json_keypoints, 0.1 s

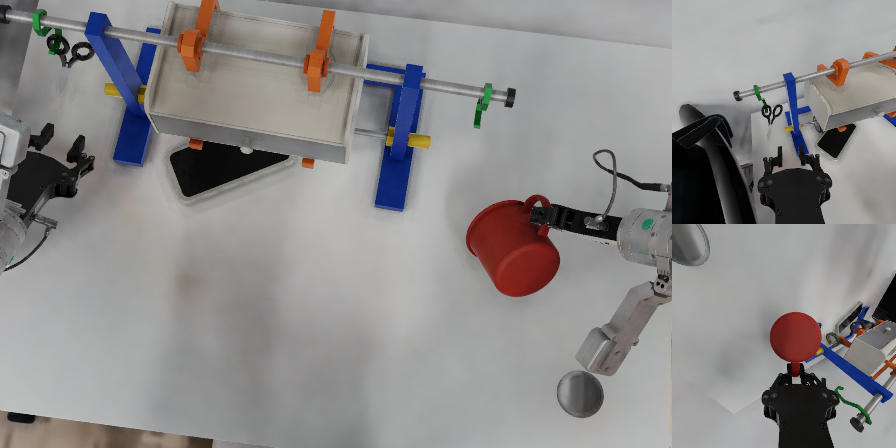R 423 -196 128, 29 50 -82, 0 85 52, 14. L 431 374 159, 86 -12 -49, -20 -97 -12, 31. Camera 129 14 1100, 25 3 -97, 13 -99 0
{"right": {"points": [388.8, -256.0, 225.9, 423.1, -210.1, 119.1, 423.1, -181.4, 136.7]}, "left": {"points": [327.7, 387.8, 218.2, 425.9, 348.8, 155.9, 436.3, 398.3, 162.1]}}

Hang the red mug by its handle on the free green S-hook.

{"right": {"points": [389.6, -241.9, 228.5, 430.2, -184.6, 130.6, 425.5, -167.8, 140.6]}, "left": {"points": [327.7, 387.6, 218.1, 425.9, 348.7, 155.7, 436.3, 398.5, 162.0]}}
